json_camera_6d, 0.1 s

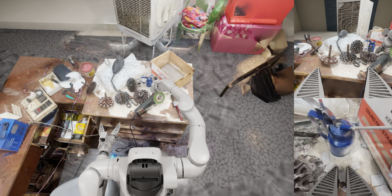R 58 -81 1532, -17 4 98, 93 -31 17, 20. L -260 189 1186, 0 -61 79, 100 -3 -2, 119. Camera 1311, -1 -50 -87
{"right": {"position": [0.058, -0.081, 1.532], "rotation": [-0.312, -0.950, -0.019, 0.935, -0.311, 0.173], "gripper": 0.020}, "left": {"position": [-0.260, 0.189, 1.186], "rotation": [-0.034, -0.790, -0.612, 0.999, -0.027, -0.021], "gripper": 0.119}}

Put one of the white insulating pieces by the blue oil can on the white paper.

{"right": {"position": [0.058, -0.078, 1.534], "rotation": [-0.316, -0.949, -0.019, 0.934, -0.314, 0.171], "gripper": 0.021}, "left": {"position": [-0.260, 0.189, 1.186], "rotation": [-0.034, -0.790, -0.612, 0.999, -0.027, -0.021], "gripper": 0.119}}
